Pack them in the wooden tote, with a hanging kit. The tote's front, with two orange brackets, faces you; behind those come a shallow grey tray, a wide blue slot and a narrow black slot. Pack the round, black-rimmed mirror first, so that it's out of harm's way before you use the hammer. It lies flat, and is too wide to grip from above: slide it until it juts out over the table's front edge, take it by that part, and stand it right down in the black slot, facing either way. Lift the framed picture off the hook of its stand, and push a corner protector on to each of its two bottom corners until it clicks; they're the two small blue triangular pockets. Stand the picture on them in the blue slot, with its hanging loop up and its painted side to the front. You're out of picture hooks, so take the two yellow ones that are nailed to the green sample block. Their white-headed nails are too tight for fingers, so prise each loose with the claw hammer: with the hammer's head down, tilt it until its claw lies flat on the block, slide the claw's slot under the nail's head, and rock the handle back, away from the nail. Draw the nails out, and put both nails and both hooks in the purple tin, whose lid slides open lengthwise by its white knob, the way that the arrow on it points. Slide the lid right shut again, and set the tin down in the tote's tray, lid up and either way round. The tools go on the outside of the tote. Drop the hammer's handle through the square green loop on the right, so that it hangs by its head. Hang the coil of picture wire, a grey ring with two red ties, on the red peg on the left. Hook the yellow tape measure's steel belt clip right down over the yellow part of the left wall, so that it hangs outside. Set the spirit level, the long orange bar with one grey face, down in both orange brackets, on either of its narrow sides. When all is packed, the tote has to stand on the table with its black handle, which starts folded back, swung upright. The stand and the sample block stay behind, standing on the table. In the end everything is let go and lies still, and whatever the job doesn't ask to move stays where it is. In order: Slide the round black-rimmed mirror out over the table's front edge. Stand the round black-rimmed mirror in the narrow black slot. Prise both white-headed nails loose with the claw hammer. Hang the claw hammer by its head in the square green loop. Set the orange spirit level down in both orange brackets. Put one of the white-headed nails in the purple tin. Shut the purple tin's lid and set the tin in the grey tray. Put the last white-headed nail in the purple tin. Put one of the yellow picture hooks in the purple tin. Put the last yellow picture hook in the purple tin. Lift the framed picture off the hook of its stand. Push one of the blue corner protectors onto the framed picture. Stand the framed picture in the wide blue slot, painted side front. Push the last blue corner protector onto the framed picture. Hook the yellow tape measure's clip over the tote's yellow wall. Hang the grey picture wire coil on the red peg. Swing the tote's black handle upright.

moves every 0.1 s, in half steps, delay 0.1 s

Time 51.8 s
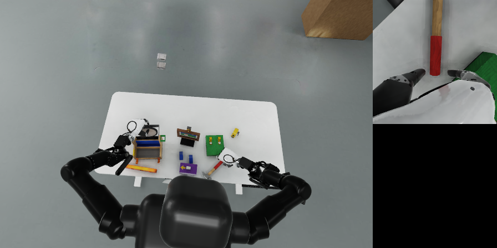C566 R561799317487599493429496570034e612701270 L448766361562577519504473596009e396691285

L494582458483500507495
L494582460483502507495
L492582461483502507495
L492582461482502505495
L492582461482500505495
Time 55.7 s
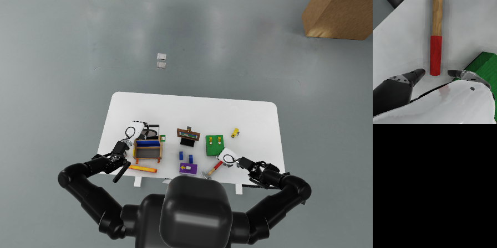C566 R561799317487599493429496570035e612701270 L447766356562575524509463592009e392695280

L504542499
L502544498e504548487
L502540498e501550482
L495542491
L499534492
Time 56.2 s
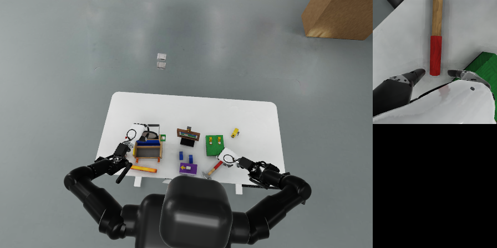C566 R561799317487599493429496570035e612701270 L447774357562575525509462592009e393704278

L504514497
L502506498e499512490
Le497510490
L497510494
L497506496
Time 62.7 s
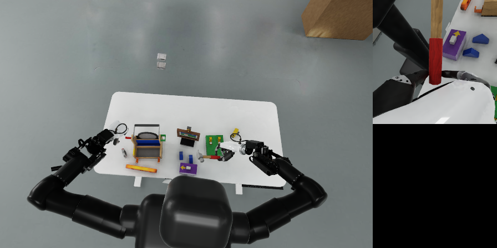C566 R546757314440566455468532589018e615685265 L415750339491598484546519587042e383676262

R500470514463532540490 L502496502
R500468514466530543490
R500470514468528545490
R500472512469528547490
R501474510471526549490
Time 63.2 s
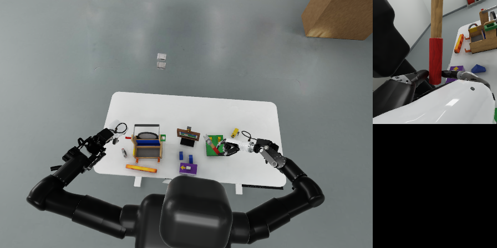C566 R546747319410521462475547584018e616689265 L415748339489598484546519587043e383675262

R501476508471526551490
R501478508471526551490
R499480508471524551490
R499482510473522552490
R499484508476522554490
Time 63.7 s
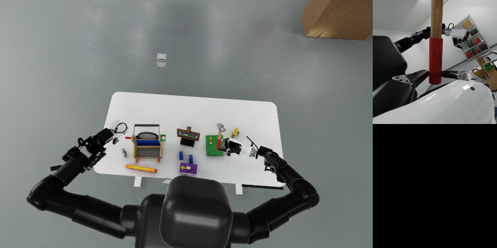C566 R547738323406469485470554579018e615697265 L415748339489598484546519587043e383675262

R497488508474522554490
R497490508474520554490
R495492509476520556490e488568486
R496494511476520556490e487572480
R495502509472520557490
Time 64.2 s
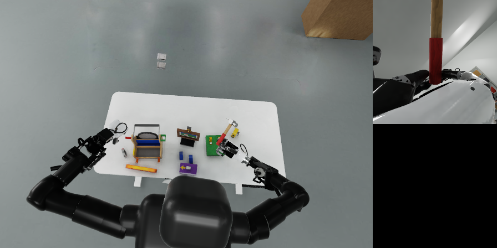C566 R548734328433427513459551575018e613710264 L415748339490598484546519587043e383675262

R495504509472520557490
R494504511474518556490
R494508513474518556490e468570476
R494514515472518557490e465572469
R496524513468520555490
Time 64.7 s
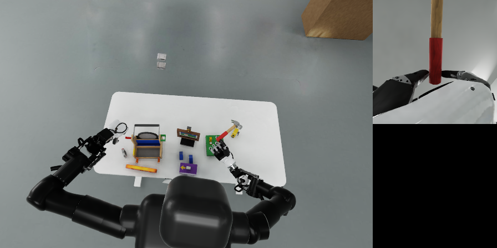C566 R548735332482411541448545573018e606726261 L415748339490598484546519587043e383675262

R494528513467518553490
R494530517467516553490
R494534517467516553490e455554470
R492538517465516552490e452554463
R496554515461516550490
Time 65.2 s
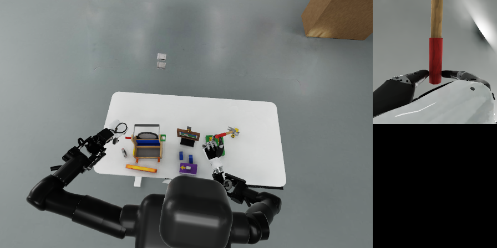C566 R548743337531430565441540570018e597739257 L415748339490598484546519587043e383675262

R492556517461514550490
R493558519459514549490
R493560521458512545490e460530474
R491558520457510541490e461528471
R494564513456510541490
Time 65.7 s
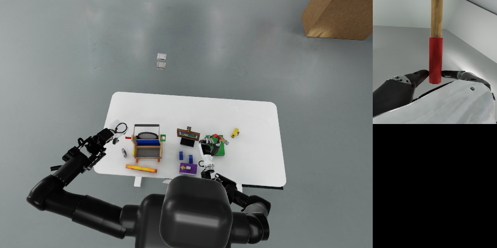C566 R547759343561479577434539564018e587746254 L415748339490598484546519587043e383675262

R490546512463506534490
R492528513470504527490
R493510509484502515490
R497496505
R496498501
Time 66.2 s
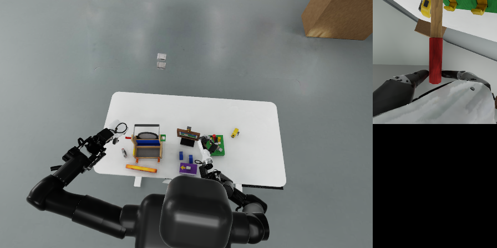C566 R546768345565514574428540556018e583748254 L415748339490598484546519587043e383675262

hold
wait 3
R497502505502500502490
R493504507503500504490
R491504509
R490500512
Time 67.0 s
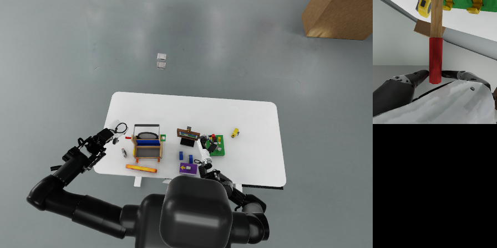C566 R545768346565514575427538556018e582748255 L415748339490598484546519587043e383675262

R488500512
R487500510
R489500510
R489500510e497494523
R493500507e501492520
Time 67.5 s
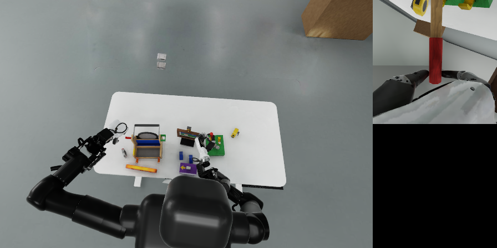C566 R542768349565514574427538557018e580749257 L415748339490598484546519587043e383675262

R496498503
hold
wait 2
R511498490509502509490
R519496481519502519490
R526496474520502523490
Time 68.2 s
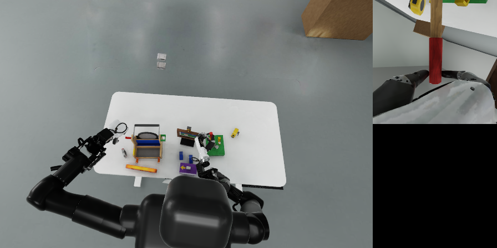C566 R542768348565514575425531558018e580748257 L415748339490598484546519587043e383675262

R530496473519502521490
R530498473519502521490
R530500473521502519490
R530506473519502519490
R530510471517500520490
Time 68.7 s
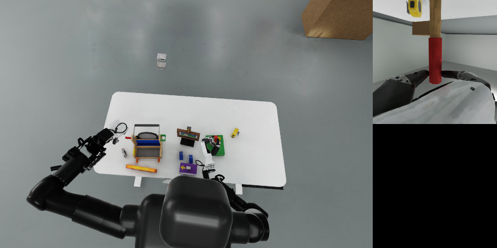C566 R548767343562512577422504562018e584750244 L415748339490598484546519587043e383675262

R522508483508500511490
R511508492
hold
hold
hold
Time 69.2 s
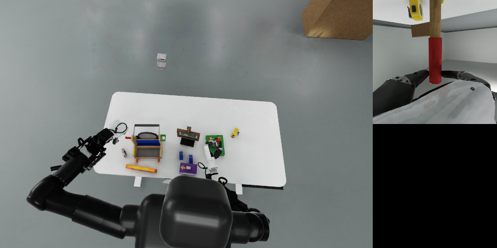C566 R552768340561512578422495562018e584750239 L415748339490598484546519587043e383675262

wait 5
R486502512490500489490
R471502524479500479490
R464500532476500475490
R464500532476500475490
R485500510486500488490
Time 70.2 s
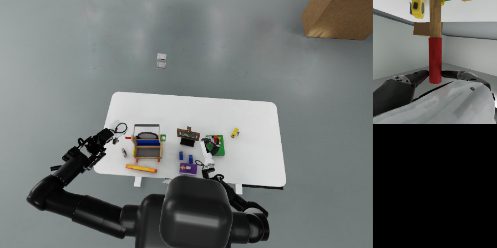C566 R547768344564513576423516562018e584749246 L415748339490598484546519587043e383675262

R507498491
R521500479
R523500476
R519486481
R514474486
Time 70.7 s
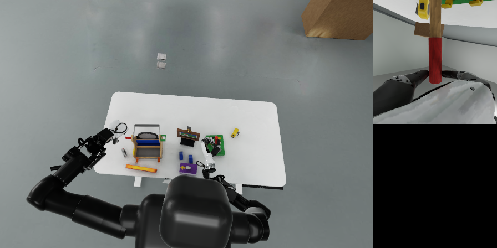C566 R549767342564514575424521561018e587748248 L415748339490598484546519587043e383675262

R535480505491508493490
R558492520480514489490e511490519
R545504530485512484490e498496525
R524524529491508481490
R507522517494502489490
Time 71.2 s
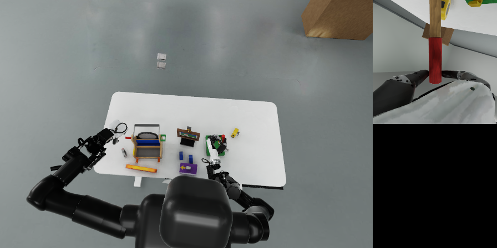C566 R559766344571516568431534564018e589746250 L415748339490598484546519587043e383675262

R497504508
R494500503
R496500503
R496498501
R496498501
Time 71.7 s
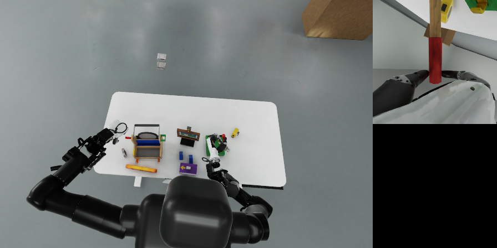C566 R559768346572515567433538564018e588746252 L415748339490598484546519587043e383675262

hold
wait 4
R499504504
R495506507502502502490
R491504509
R489500510
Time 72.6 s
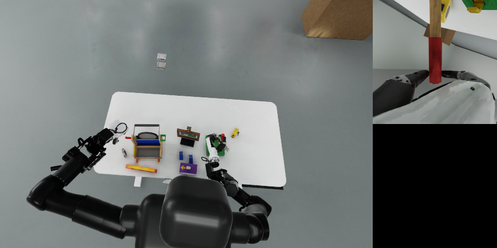C566 R558768347572515567433537564018e587746253 L415748339490598484546519587043e383675262

R490500512
R492500511
R490500512
R490500512
R493500507
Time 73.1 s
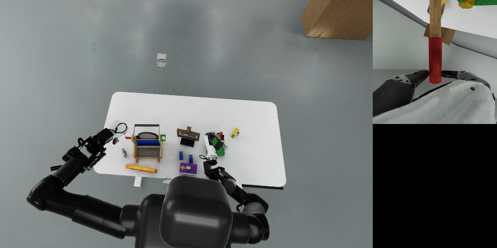C566 R556768349573515567433536565018e585747255 L415748339490598484546519587043e383675262

hold
hold
hold
R510498488509500509490
R519496479521502517490
R526498472523502519490
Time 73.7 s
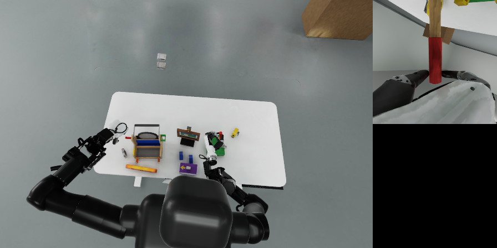C566 R556768349572515568431530566018e584748253 L415748339490598484546519587043e383675262

R528498472521502519490
R530498469521502519490
R530500469521502517490
R530504471519502517490
R530508471519502517490
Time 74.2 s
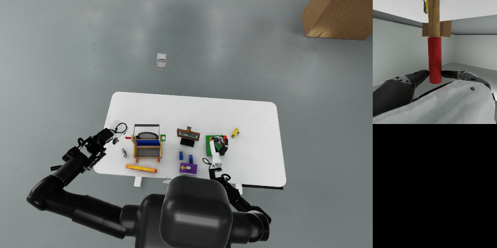C566 R561767342569513571428503570018e586749240 L415748339490598484546519587043e383675262

R519506481510502511490
R511506490
R504500497
R504502499
R504502499
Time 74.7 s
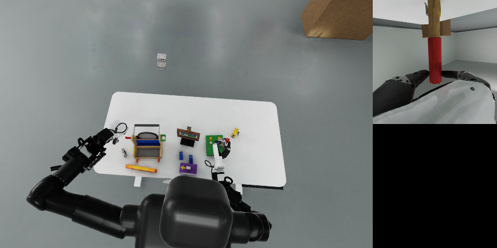C566 R564768339569513571429494570018e586749236 L415748339490598484546519587043e383675263

R504500499
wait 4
R490500514490500489490 L537490507493508493500
R478500526479500481490 L573480513488514486500
R468500533475500479490 L603466511485520480500
R467500535475500479490 L615462499480526477500
R486498512486500490490 L617450499482528476500
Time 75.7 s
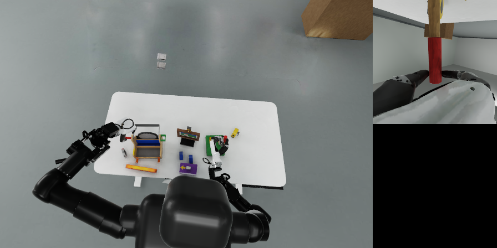C566 R561768344572514568430513570018e586749243 L430744339498597474557522579043e386676269

R504496489 L613444499485528478500
R519500477 L614442503487530482500
R521502475 L614442507488532486500
R517488479 L603476501493534491500
R514474484e513494480 L592512494497536496500
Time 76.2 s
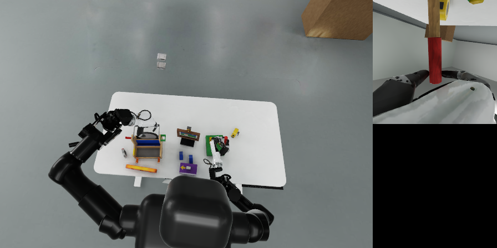C566 R563767341572515568430518570018e589747243 L457731339505592460579520558043e395675283

R507476491505496481490e508498485 L553520492496522501500
R501490492511494464490 L522506497498506500500e516490512
R492500485513490454490 Le504486499
R487496480516486447490 L503494504
R480498475518484443490
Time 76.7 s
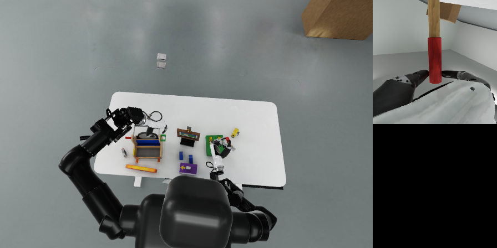C566 R563761338568488572433529568018e592746241 L466733338501591458586521547043e402674289

R476498471518482441490
R465502471516480443490e505496481
R461504469516478443490e505498481
R453510469516476445490
R447512469516474445490
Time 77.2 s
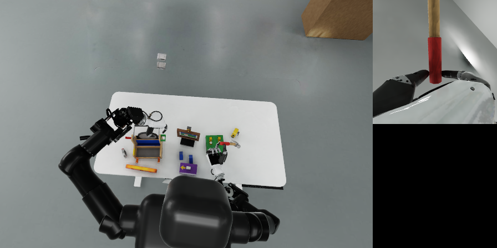C566 R553759331531443576444553564018e594744238 L466733338501591458586521547043e402674289

R439516473518474445490
R436514475520472446490
R428516480519470449490
R427516483521468448490 Le502488498
R421516483523468450490 Le502486498
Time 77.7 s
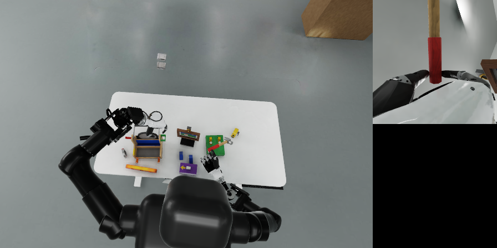C566 R538762325484427566455565561018e596743241 L466734338501591458585521547043e402674289

R417518486523468450490 L501492504
R414516491523466452490
R410514493526464454490
R408512493527464453490
R406510496530464455490
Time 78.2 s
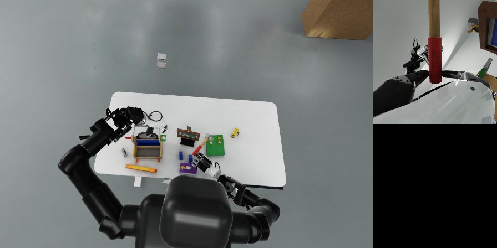C566 R516766322435434538467570564018e595741252 L466733338501591459585521548044e402673289

R407504498532464457490
R405502500532462459490
R407498502533464461490
R410494503535466462490
R417490502533468467490
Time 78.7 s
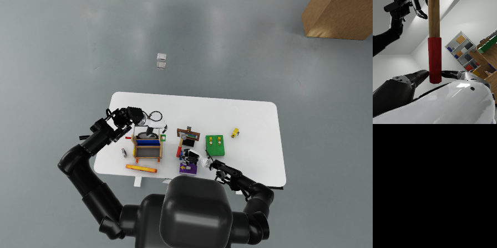C566 R493768321408462497471563573018e590737268 L466733338501591459586521547044e402673289

R426488503530472471490
R434486502529476476490
R439486501527476478490
R464490501516486487490
R486494502505496495490 Le502490500
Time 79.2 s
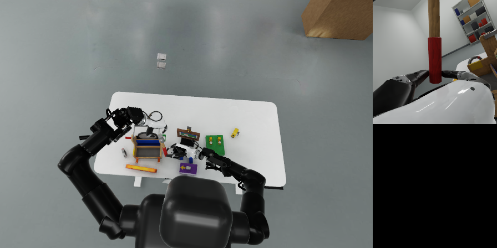C566 R477766321406488469468551580018e581731281 L466733338501591458586521547044e402672289

Le502490500
L503496504
hold
L498504498
hold
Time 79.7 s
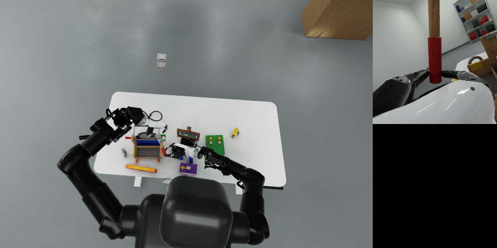C566 R476766322406490469468550580018e580731283 L466733338501591459586521547044e402671289

hold
hold
hold
L501516496500504498500
L505534491500506498500
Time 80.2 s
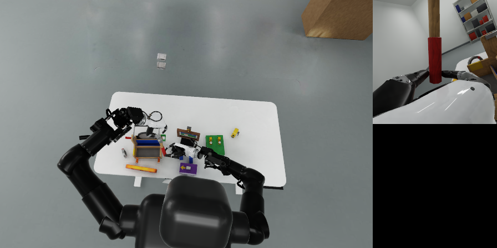C566 R476766322406490469468550580018e580731283 L466734338501591459586520547044e402672289

L502536488
L504528487
L503518492
L503514492
L501508494498500500460
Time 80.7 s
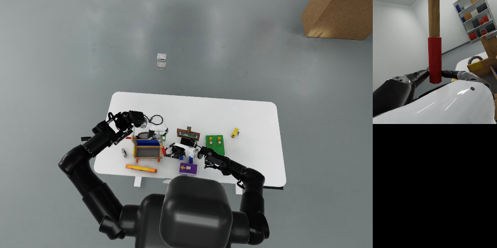C566 R476766322406490468468550580018e580731283 L467739337501591459587520546044e402674289

L501504496498500500460
L500504498498500500482
L500504498498500500482
L500502498498500500482
L500502498
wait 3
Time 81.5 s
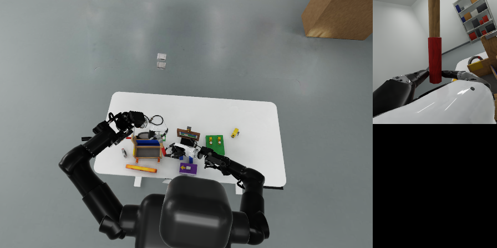C566 R476766322406490468468550580018e580731283 L467740336501591458587520545022e402674289

hold
hold
R500500500500500500523
R500500500500500500523
R500500500500500500515
R500500500500500500505 L502498502
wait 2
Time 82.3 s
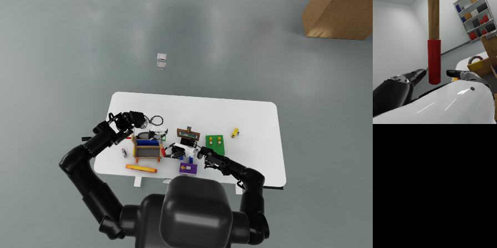C566 R475766321406490468468550580031e581730283 L467740336501590457587521545022e402674289

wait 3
R524504509
R549508517
R553498516514496488500 L505498521514514502490
R544482508529488478500 L510496543529526504490
R557460506538482472500 L512492541535530505490
R578452511544482467500 L510490529537532505490
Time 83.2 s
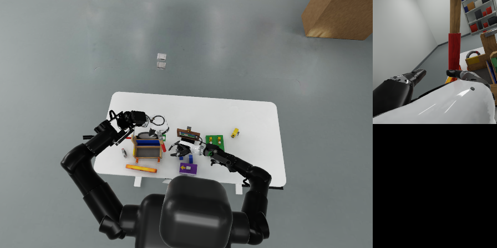C566 R485764323408504461466542584032e587724284 L468740342495596471591516537022e403674290

R596456520545482465500 L503484522535532507490
R603466525545480463500 L495480521535528507490
R606482533543482463500 L494486517533524507490e494476487
R605492537543482463500 L494498511529520508490e494478487
R605512541541480464500 L499492508519512503490
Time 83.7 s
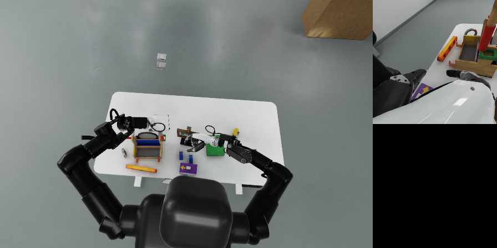C566 R508756327425549456460518590032e600705283 L468738347485599505598514517022e402671289

R601524544539480466500 L498496502
R596542546537480466500 L496500503
R588552548537480466500
R580564547535480466500
R571572542534480469500
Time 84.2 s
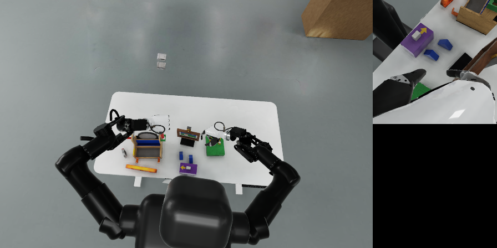C566 R533766339454583469445501583032e603699282 L468737348485598511598513514022e402670288

R558584538534478469500 Le506486501
R549592533532476467500 Le508484501
R529584516526476472500 L505492503
R513572506525476476500
R504542499512486486500
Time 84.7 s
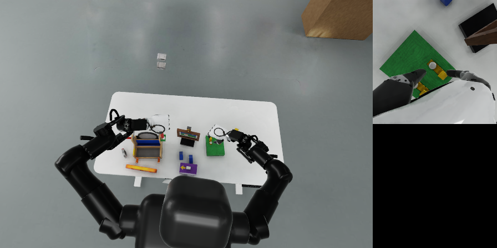C566 R546786348485598492427495569032e598703285 L468737348485598511598513514022e402668288

R499516494
hold
hold
hold
hold
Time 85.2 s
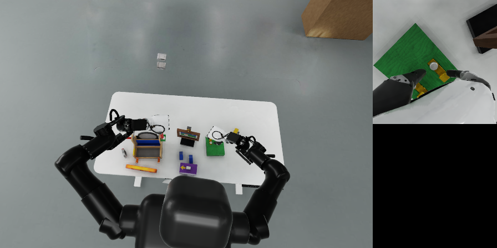C566 R546790348489599494425495566032e597705286 L467737348485598511598514514022e402668288

L500508500500504498490
L500516500499506496490
L496514499
L496508499
L498512500
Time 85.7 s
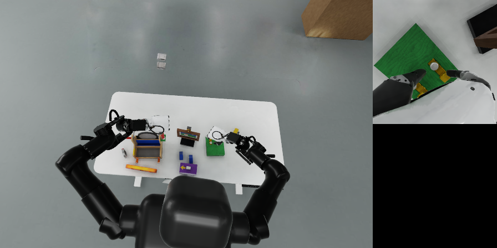C566 R546790348489599494425496566032e597705286 L468739348487599511599512512022e402669288

L498520500
L498528498
L498530498
L498550498
L498568498e513518516
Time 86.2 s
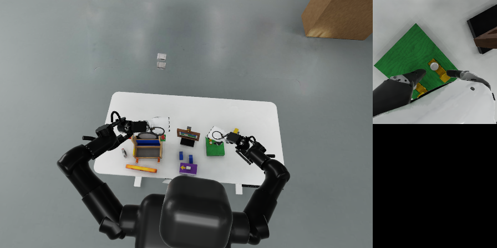C566 R546790348489599494425496566032e597705286 L468744348487598512599511512022e403671289

L497576496e515524518
L502568500
L500574498
L499578496
L499564494
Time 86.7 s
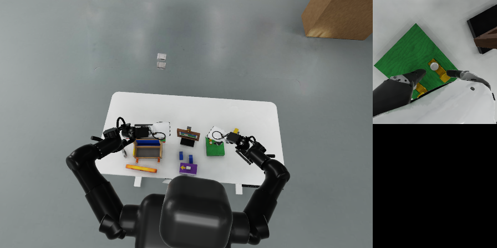C566 R546790348489599494425496566032e597705286 L468761349487598512599511512022e406678293

L499552494
L500538498
L499530496
L497516496
L498508498
